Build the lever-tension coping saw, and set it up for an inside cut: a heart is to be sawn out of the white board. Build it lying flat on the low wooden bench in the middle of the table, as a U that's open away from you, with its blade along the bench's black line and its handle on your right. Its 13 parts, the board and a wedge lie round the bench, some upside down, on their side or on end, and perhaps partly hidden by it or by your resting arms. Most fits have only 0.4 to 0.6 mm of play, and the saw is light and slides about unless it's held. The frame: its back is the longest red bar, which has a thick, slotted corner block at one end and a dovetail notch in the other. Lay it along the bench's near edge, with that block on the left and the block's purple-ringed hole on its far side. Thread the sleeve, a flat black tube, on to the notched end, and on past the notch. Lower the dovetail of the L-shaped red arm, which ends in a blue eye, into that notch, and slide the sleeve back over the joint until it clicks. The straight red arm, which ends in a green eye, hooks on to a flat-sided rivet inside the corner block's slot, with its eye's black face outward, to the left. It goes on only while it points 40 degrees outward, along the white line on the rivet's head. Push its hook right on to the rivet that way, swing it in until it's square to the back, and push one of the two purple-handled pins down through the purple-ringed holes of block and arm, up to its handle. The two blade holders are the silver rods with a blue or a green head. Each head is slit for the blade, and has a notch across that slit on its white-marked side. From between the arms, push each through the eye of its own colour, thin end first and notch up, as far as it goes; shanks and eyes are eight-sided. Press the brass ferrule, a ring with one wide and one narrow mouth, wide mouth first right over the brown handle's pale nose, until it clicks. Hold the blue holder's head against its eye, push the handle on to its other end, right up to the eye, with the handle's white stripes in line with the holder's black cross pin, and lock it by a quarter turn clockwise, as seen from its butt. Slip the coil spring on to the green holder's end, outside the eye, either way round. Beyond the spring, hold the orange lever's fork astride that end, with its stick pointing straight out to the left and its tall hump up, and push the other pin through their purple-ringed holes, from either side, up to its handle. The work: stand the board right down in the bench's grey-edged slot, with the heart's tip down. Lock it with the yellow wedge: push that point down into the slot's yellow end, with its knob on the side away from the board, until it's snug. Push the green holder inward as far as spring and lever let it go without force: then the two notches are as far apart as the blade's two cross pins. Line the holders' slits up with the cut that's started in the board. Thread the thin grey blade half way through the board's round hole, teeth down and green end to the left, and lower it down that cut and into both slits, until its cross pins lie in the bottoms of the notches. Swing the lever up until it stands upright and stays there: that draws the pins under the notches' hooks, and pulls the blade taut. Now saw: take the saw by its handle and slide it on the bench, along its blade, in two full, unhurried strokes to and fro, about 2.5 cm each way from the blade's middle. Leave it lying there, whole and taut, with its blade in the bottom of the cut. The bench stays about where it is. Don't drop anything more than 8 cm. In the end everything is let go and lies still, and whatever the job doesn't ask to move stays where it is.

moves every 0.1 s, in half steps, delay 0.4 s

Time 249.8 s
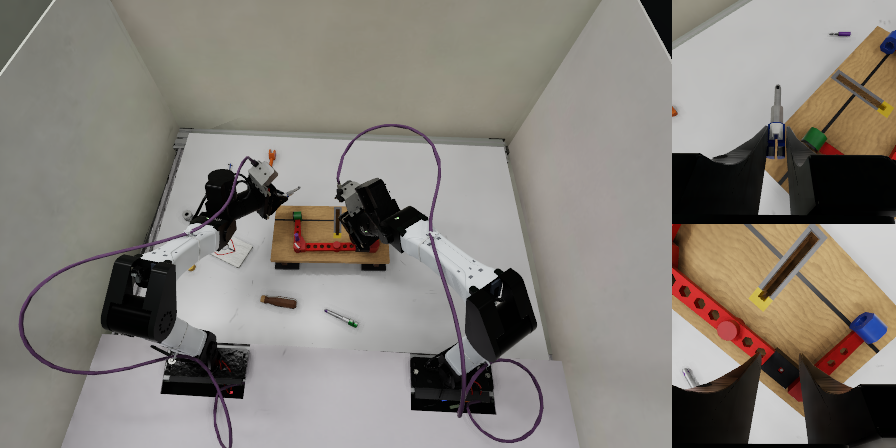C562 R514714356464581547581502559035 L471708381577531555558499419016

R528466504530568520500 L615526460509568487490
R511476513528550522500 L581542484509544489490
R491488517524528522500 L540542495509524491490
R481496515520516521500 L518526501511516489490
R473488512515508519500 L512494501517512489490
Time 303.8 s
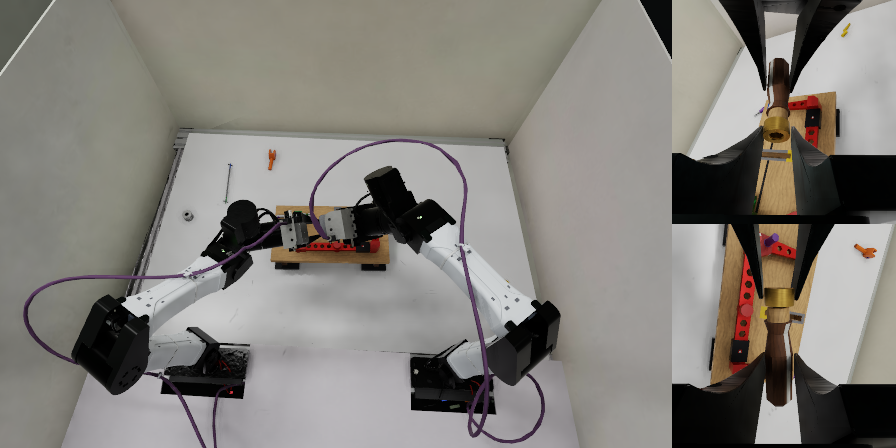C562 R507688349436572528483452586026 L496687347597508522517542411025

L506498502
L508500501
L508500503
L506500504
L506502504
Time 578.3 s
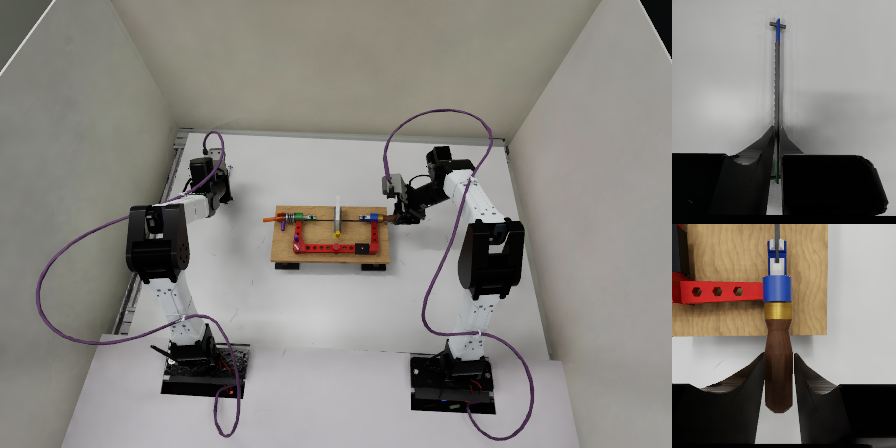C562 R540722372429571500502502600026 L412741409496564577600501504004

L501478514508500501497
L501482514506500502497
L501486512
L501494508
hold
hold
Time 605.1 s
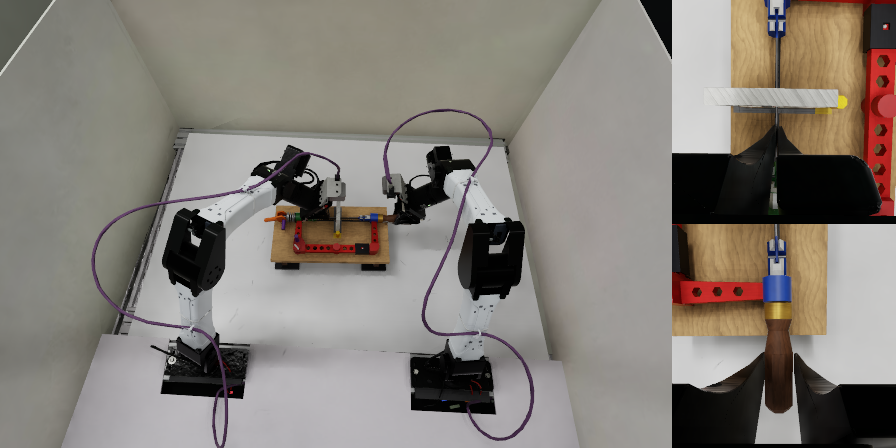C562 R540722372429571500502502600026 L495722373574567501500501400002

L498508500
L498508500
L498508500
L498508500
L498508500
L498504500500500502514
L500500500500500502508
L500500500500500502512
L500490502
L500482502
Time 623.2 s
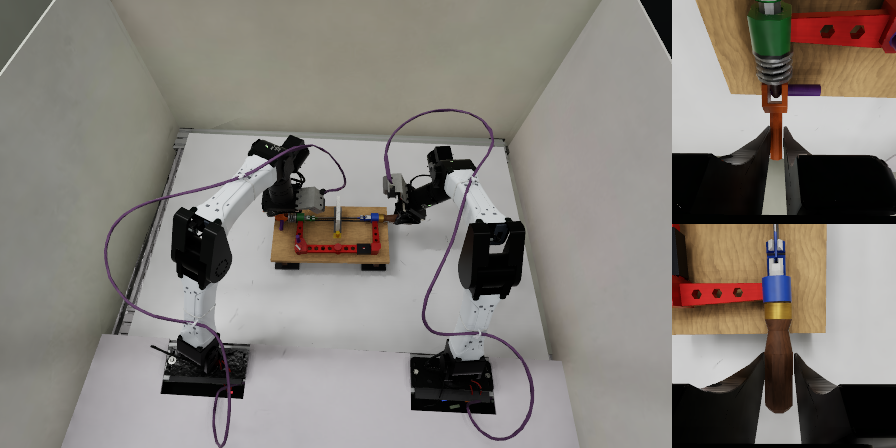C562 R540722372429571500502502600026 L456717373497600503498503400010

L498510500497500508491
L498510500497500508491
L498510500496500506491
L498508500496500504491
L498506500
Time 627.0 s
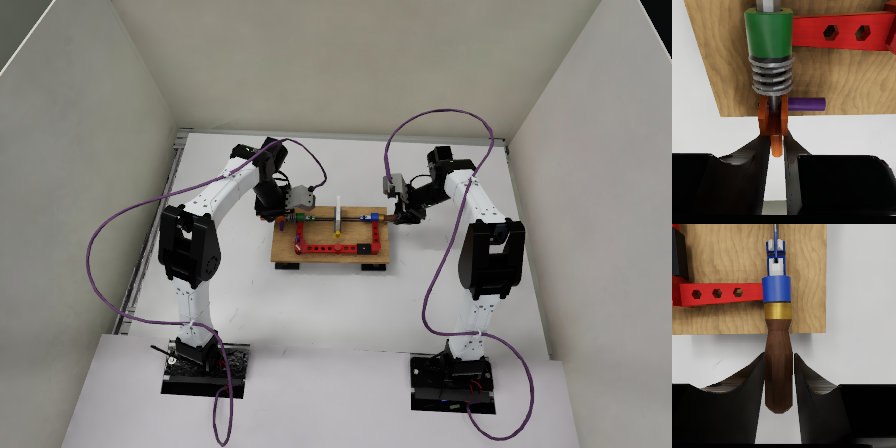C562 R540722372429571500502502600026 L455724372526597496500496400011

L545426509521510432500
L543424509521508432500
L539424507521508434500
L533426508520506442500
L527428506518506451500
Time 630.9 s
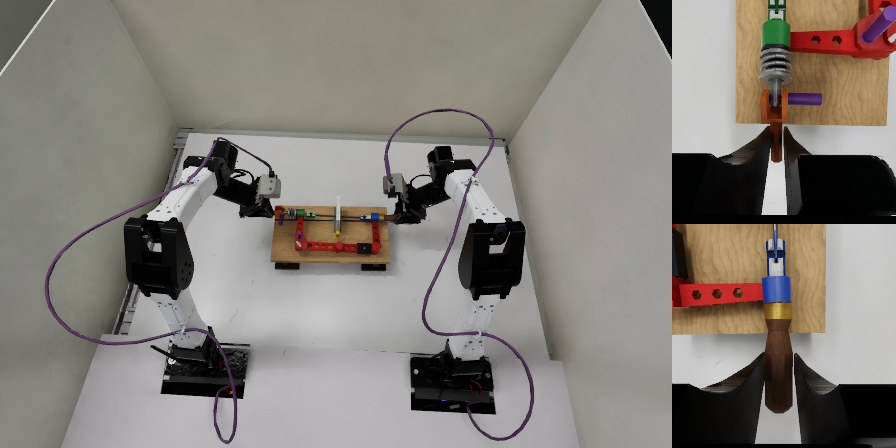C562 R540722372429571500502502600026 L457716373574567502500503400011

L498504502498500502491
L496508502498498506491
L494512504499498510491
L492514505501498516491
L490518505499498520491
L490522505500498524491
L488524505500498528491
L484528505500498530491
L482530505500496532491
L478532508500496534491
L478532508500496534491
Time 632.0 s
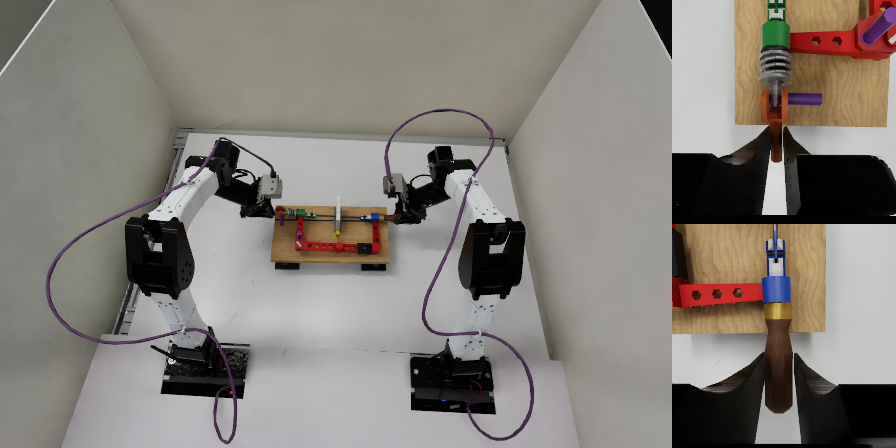C562 R541722372429571500503502600026 L457717373573568502500503400010

L476532508500496534491
L478530506500496532491
L478528506500496532491
L478526508500496528491
L480524507500496526491
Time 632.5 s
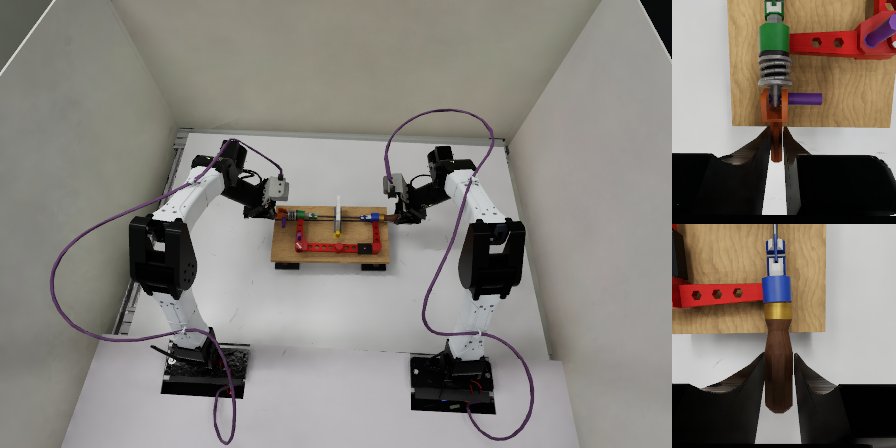C562 R541722372430571500503502600026 L458719373566575501499503400010

L480520505500496522491
L480516507501498520491
L482512507501498518491
L482512507503498518491
L482512507503498516491
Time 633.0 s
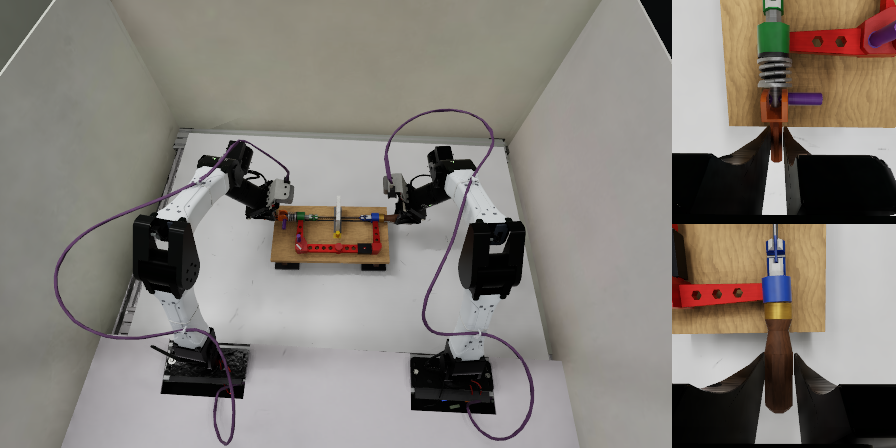C562 R541722372430571500503502600026 L458721373562579501499502400010

L482510505503498514491
L482508505501496512491
L484506505501496510491
L484506505501496508491
L484504505
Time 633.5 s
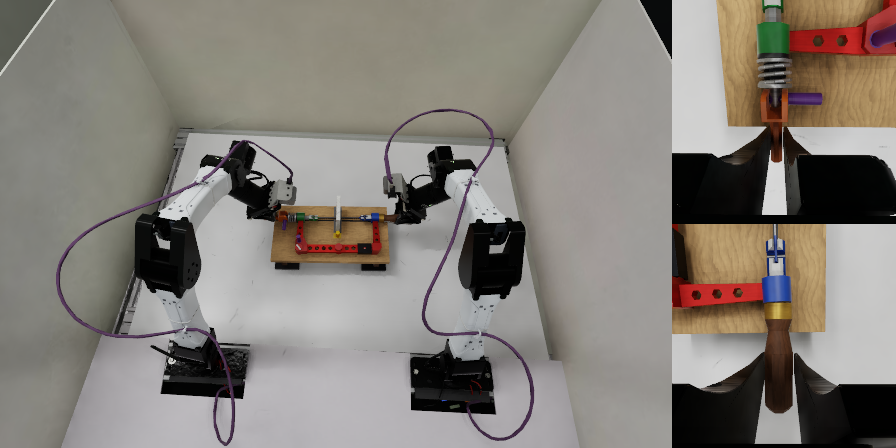C562 R541722372430571500503502600026 L457722373558581501498502400010

L488502503
L490502503
L492502503
L494502502
L496500500
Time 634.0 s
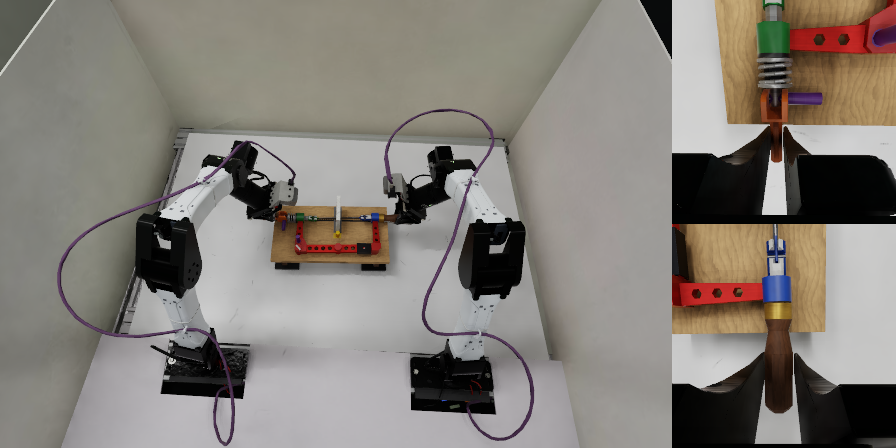C562 R541722372430571500503502600026 L457723373556583501499503400010

hold
hold
L498502500500500498514
L498502500500500498507
L498502500500500500517
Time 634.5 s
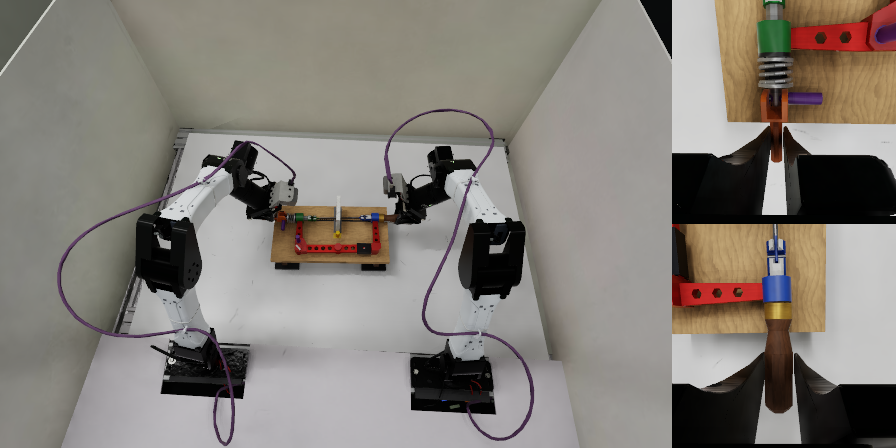C562 R541722372430571500503502600026 L456723373555584502499503400010

L498502500500500500507
L498502500500500500507
hold
hold
hold
L498496498
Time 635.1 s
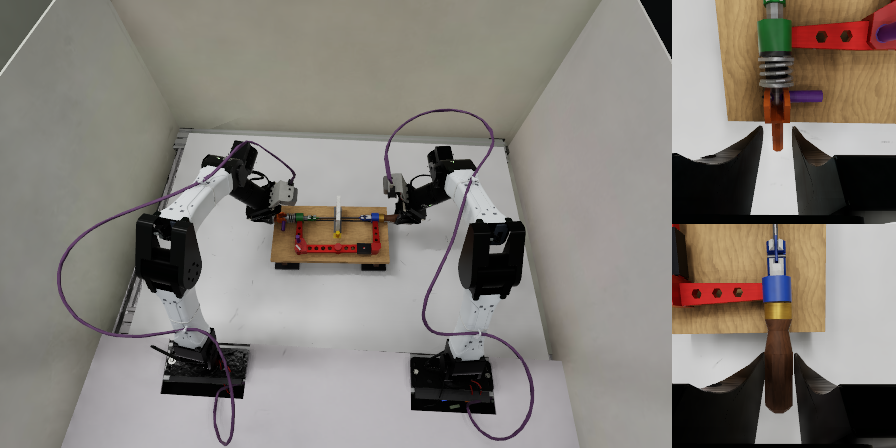C562 R541722372430571500503502600026 L456723373555584502499503400027

L494490498
L488480497
L484470499
L474458498
L468448496
L462434475498500498500
L463420455498496498500
L470434448489476493500
L478446451485456489500
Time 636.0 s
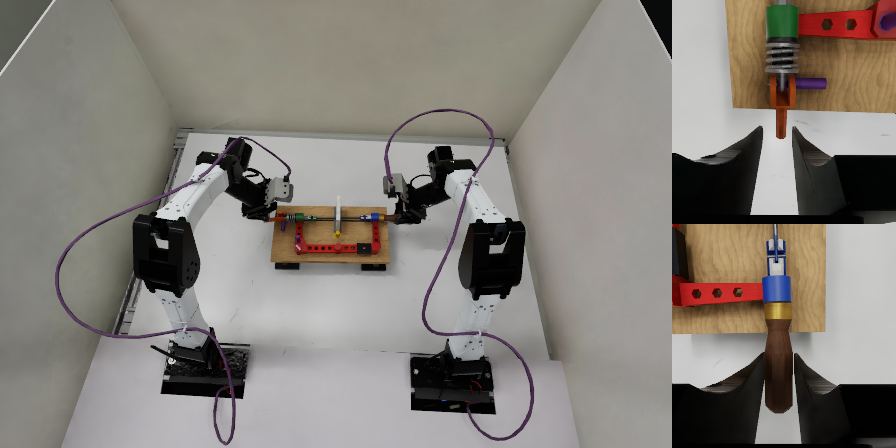C562 R541722372430571500503502600026 L453720374554584503501502400027

L487474461477440484500
L494502466468430480500
L503514482468426476500
L507510491472422474500
L510502499474422470500
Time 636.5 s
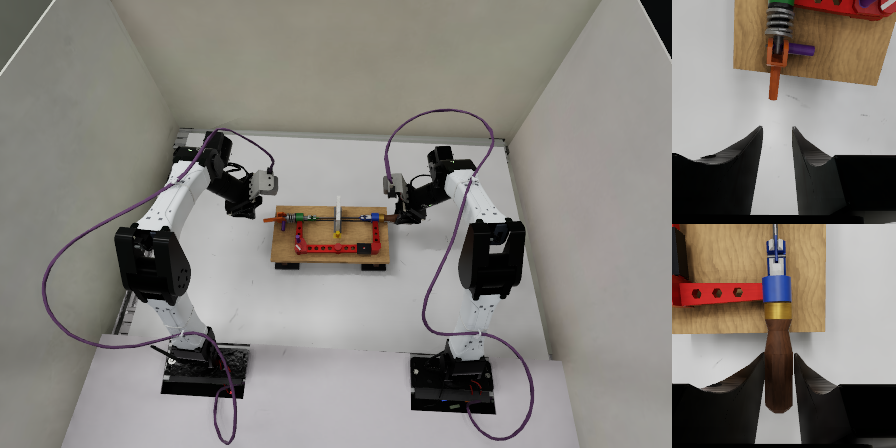C562 R541722372430571500503502600026 L444711369554584507518497402027

L510494503476422468500
L513492507477422466500
L514494505475424466500
L516492505475426464500
L517488507477426462500
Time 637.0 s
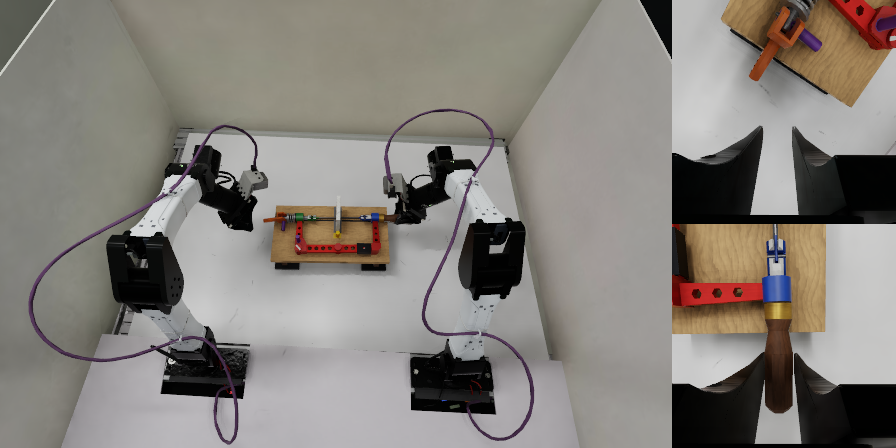C562 R541722372430571500503502600026 L442717364556582513554476420027

L515486509477426460500
L515484509477428458500
L515480513477430456500
L515480513477430456500
L513478513477432454500
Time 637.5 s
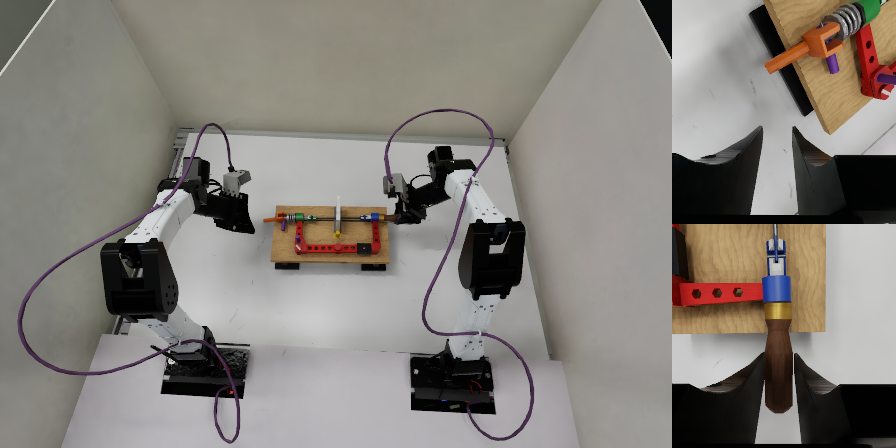C562 R541722372430571500503502600026 L441721363559577525578453459027

L513476513476434452500
L511472513478434449500
L509472513478436449500
L507470512478438447500
L503466514478440447500
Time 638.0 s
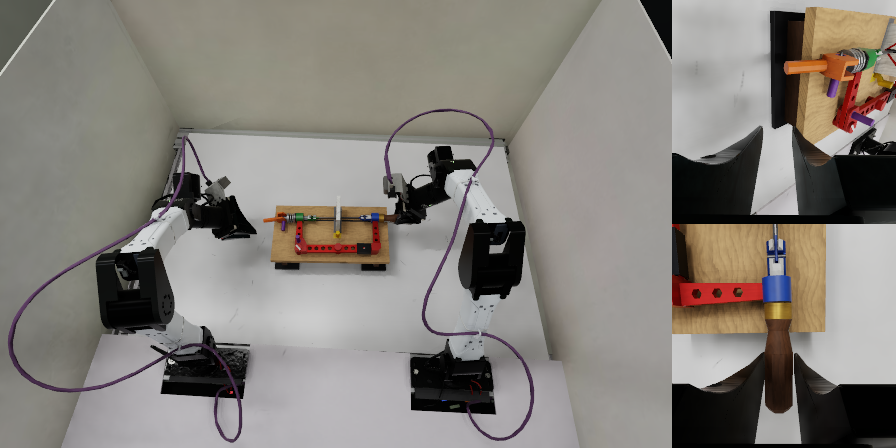C562 R541722372430571500503502600026 L442723362560571537573432511027

L501466514478440445500
L499466512478442443500
L497466510478444441500
L495466512478444441500
L495470516480448441500
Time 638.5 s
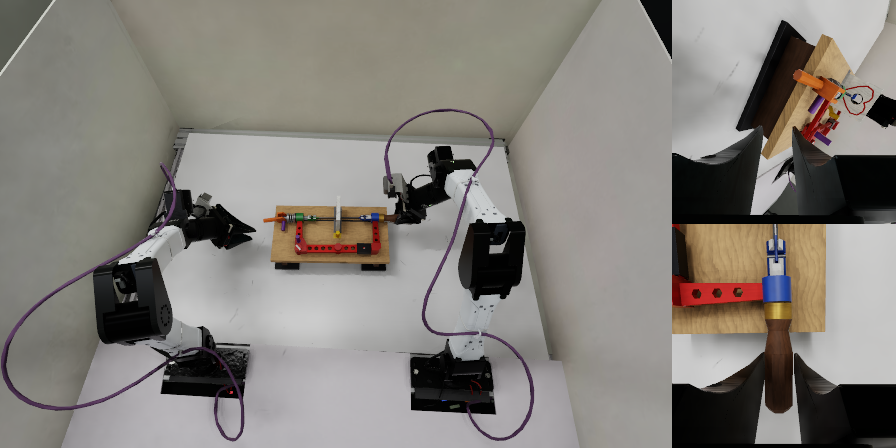C562 R541722372430571500503502600026 L441723362560563549541423550027

L495474518482452443500
L500490534491466457500
L507504546498478470500
L520510549505490482500
L531514540507496489500
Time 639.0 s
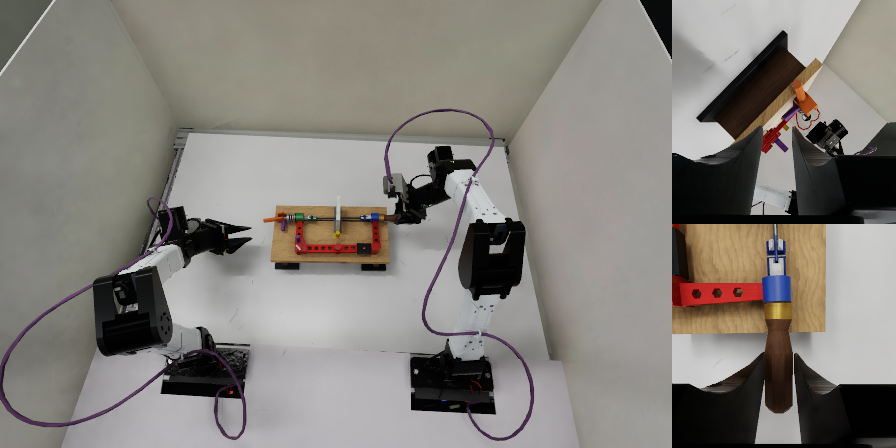C562 R541722372430571500503502600026 L439723362559556558495431572027

L538506531512500495500
L536502527512498499500
L523502518510498501500
L513500511508496501500
L505498508508498501500
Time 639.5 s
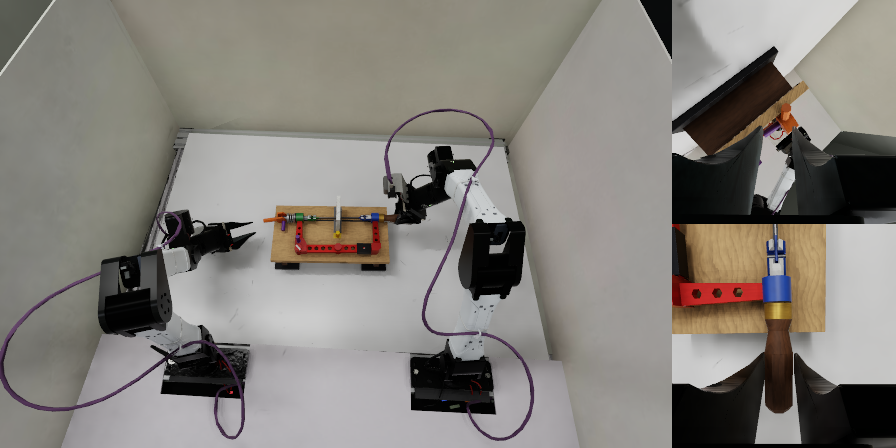C562 R541722372430571500503502600026 L442726368561551561479436574027

L504500504506498502500
L506500502
L506500500
L506500500
L504500500
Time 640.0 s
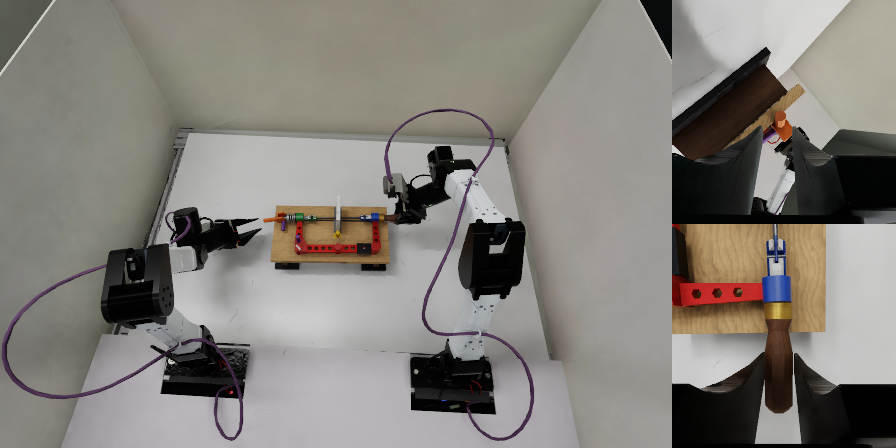C562 R541722372430571500503502600026 L444727370560549563478434572027

hold
hold
hold
hold
hold
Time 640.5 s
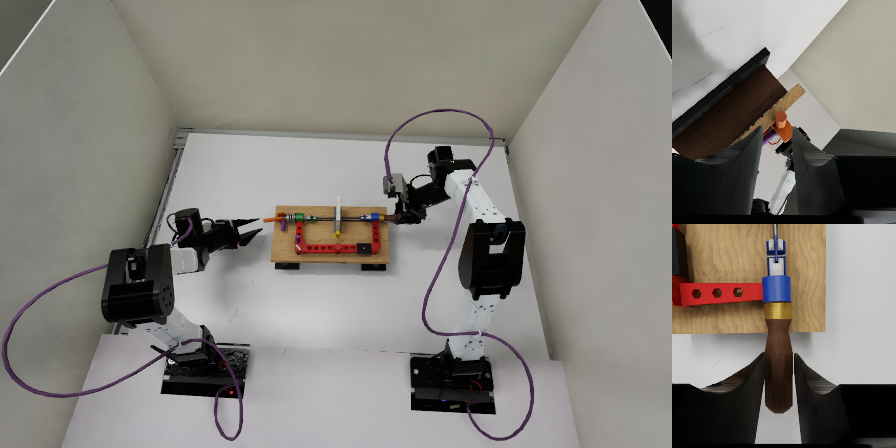C562 R541722372430571500503502600026 L444727371560548564478433571027

L502500502
L502500506500498500500
L507502510
L511502511502498502500
L513500515
L515498517
L513496517504498504500
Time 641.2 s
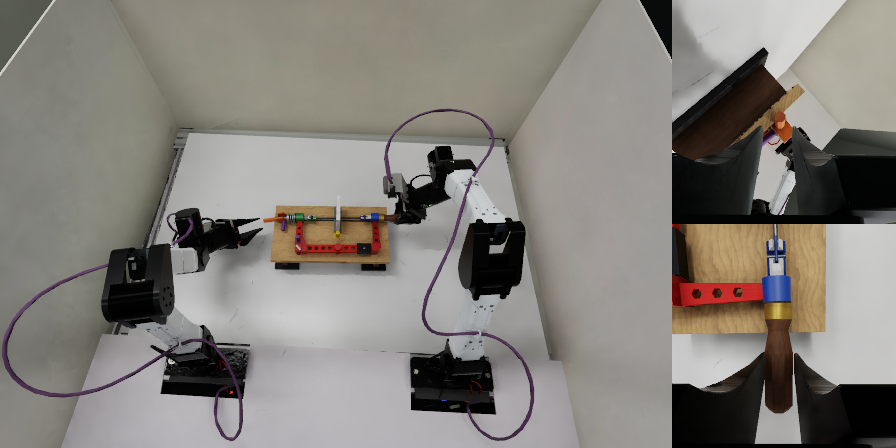C562 R541722372430571500503502600026 L445727371560548564478433571027

L513496519504498504500
L509492519506498504500
L509492519
L510492521
L507490520
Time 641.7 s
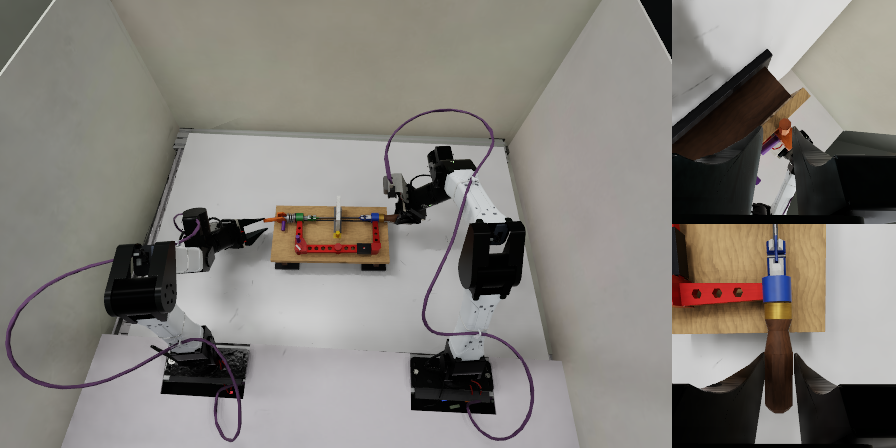C562 R541722372430571500503502600026 L448728372559549564479433571027

L505490518504500502500
L503488518
L503488518
L503488516
L501486516
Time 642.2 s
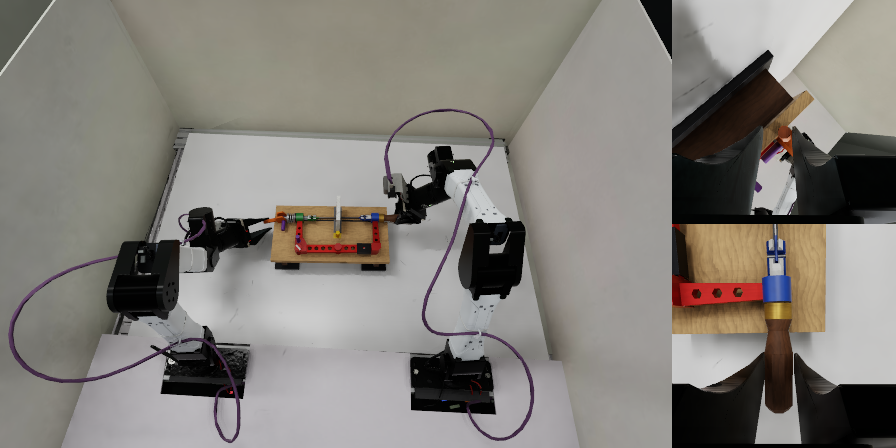C562 R541722372430571500503502600026 L450729372559549564480432571027

L499486516
L499486516504502500473
L499486516504502500473
L501490512504502500483
L502506496498502500491
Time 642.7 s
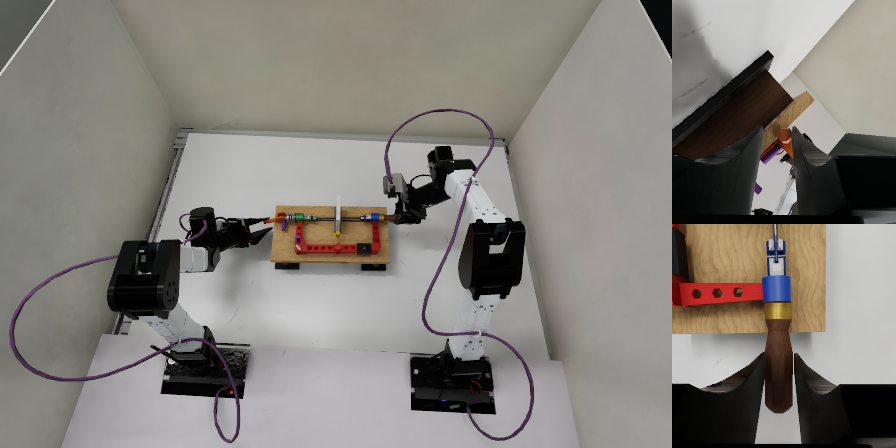C562 R541722372430571500503502600026 L451729372558550564480432571027

L502502496500502500491
L502498498500502500491
hold
hold
hold
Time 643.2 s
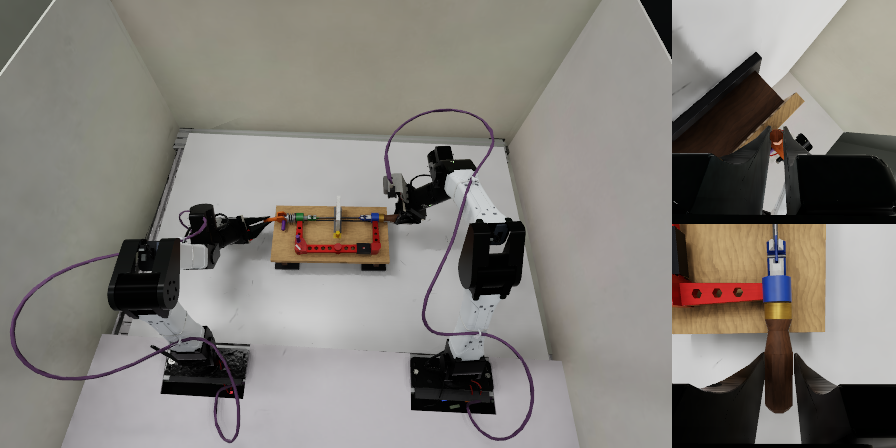C562 R541722372429571500503502600026 L451728375558548565479431569010

hold
hold
hold
hold
hold
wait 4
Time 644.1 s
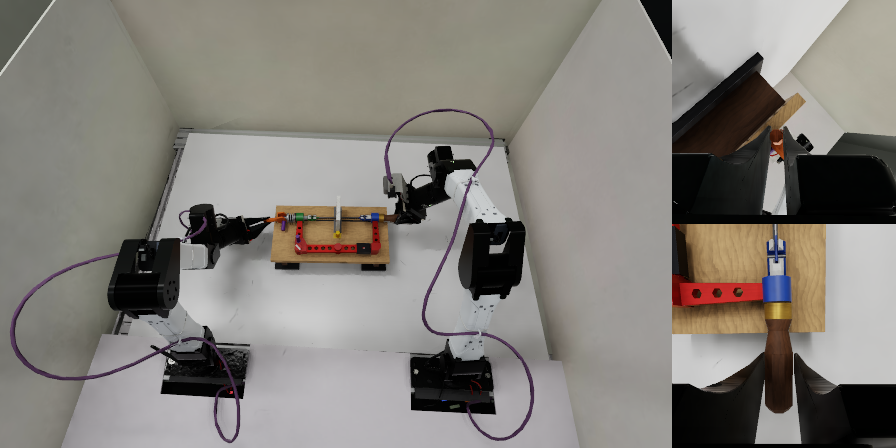C562 R541722372429571500503502600026 L451728375559549565480431570010

L496510494497500508491
L491524491491498515491
L487528489488496523491
L483530487486494529491
L481528487486494535491
L479526487489494539491
L477524488489494543491
L477522488489492545491
L475520488489492547491
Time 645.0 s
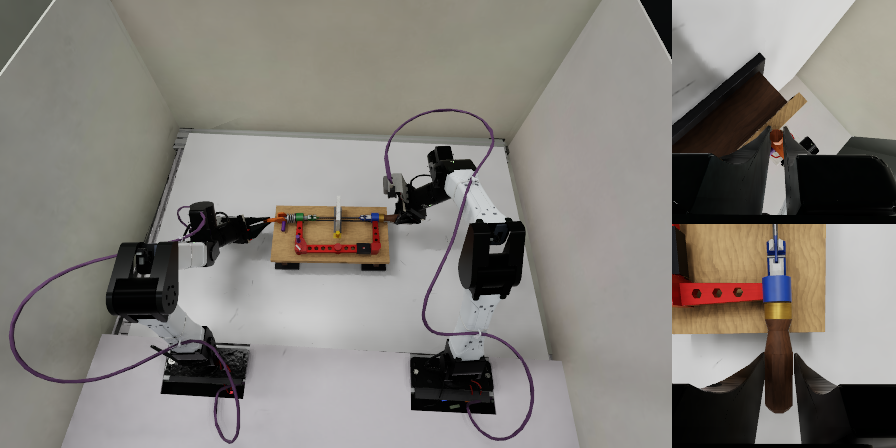C562 R541722372429571500503502600026 L450727374555554564486431571010

L473520488489492549491
L473518490489492549491
L473516490490492551491
L473514490490492551491
L471514488492490551491
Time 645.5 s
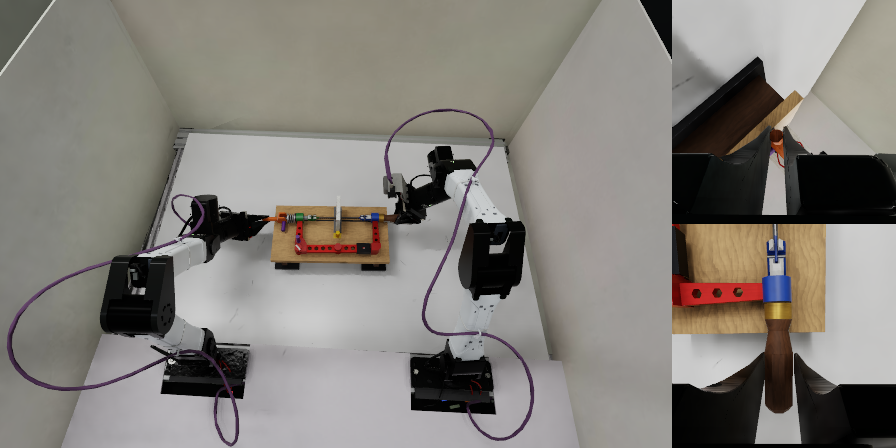C562 R541722372429571500503502600026 L450725374543564564500429571010

L471512488492490551491
L471512488492490551491
L471510490492492551491
L469510490494492551491
L469508488494492551491
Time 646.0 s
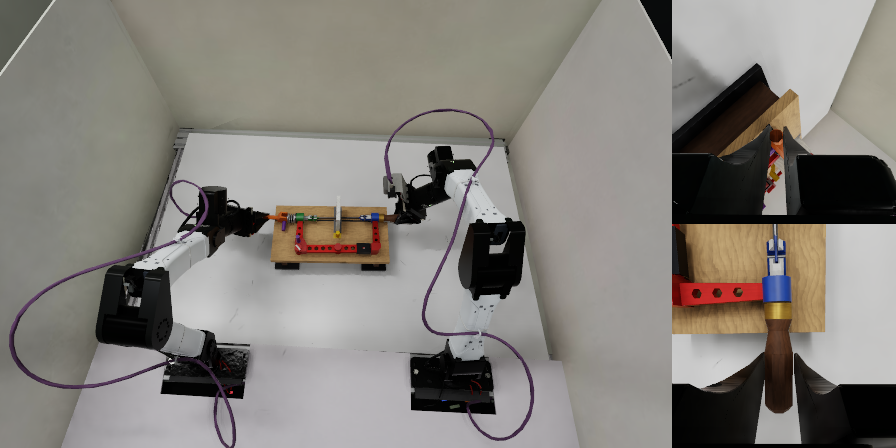C562 R541722372429571500503502600026 L450722375530571564514431571010

L469506488494490551491
L469506488494490551491
L469504488494490551491
L471504490494490551491
L471504490494490551491
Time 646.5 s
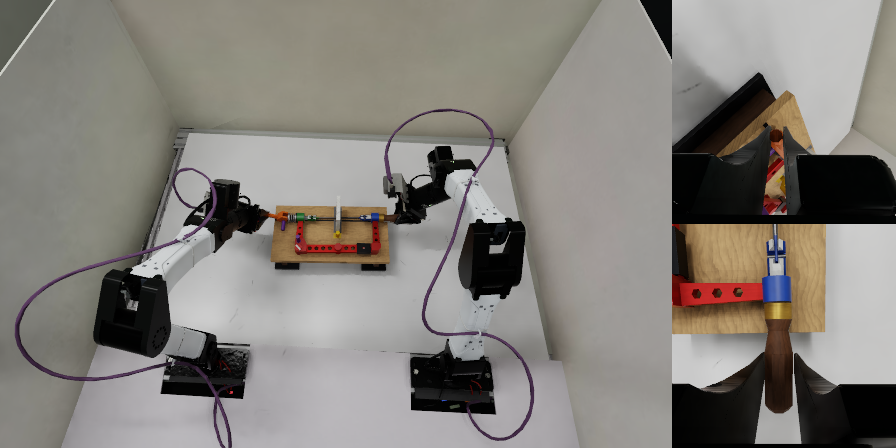C562 R541722372429571500503502600026 L450719375513576564529435570010

L473506492494490551491
L475506494494490551491
L477506494494492553491
L477506494496492552491
L477506494496492552491
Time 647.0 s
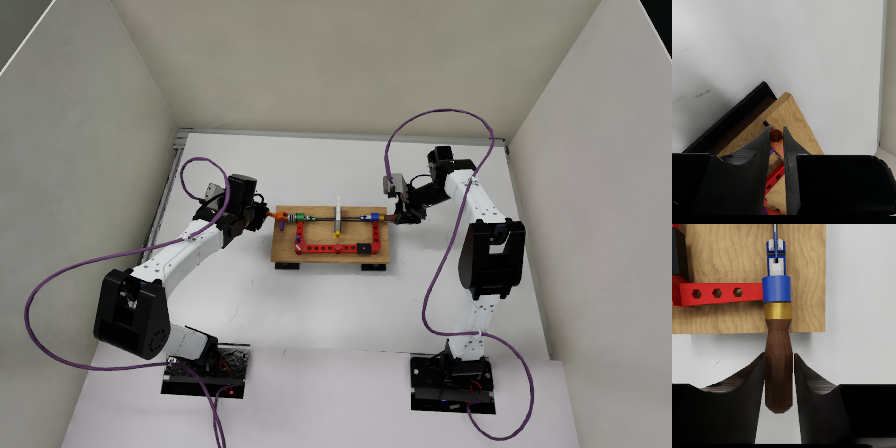C562 R541722372429571500503502600026 L450716374496576565543443570010

L477506492496492550491
L479504491496492552491
L479504491496492552491
L481504491496492554491
L481504491496492552491
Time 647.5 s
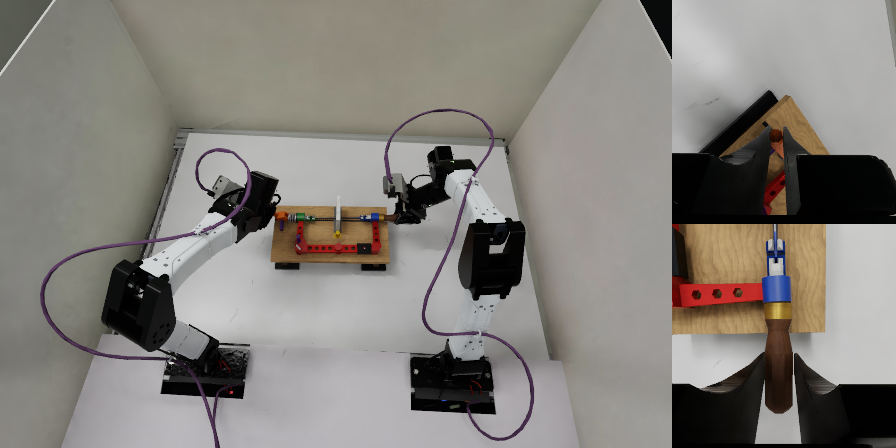C562 R540722372429571500503502600026 L452713374477573565555455570010

L481502491498492552491
L481502489498492552491
L483502489498492554491
L483500487498492554491
L483500487498492554491
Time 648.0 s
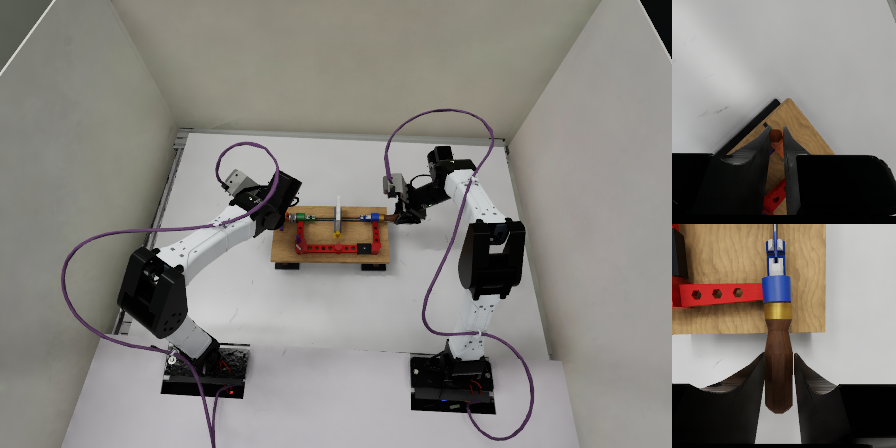C562 R540722372429571500503502600026 L454711375462566564564469570010

L481500487500492552491
L487500489500492550491
L491500491502494550491
L493502492501496544491
L494504494503496536491
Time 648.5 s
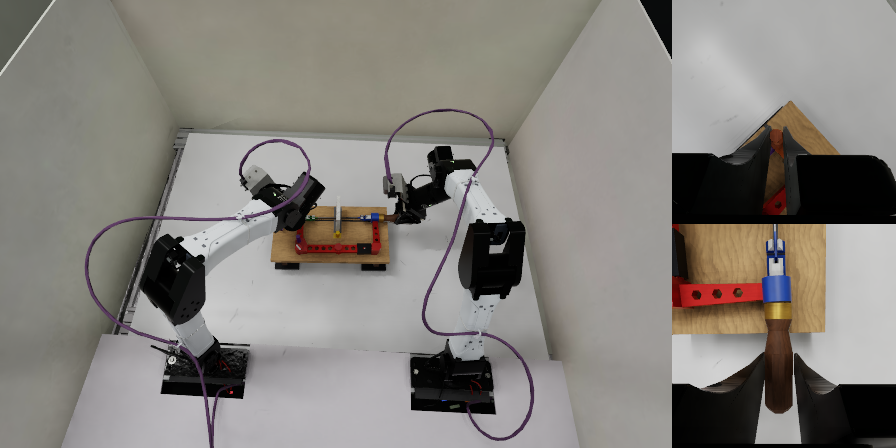C562 R540722372429571500502502600026 L457710375448557564570484570010

L496506496502498528491
L496508496502498522491
L500510498503498520491
L502512500503498518491
L502512500503500516491
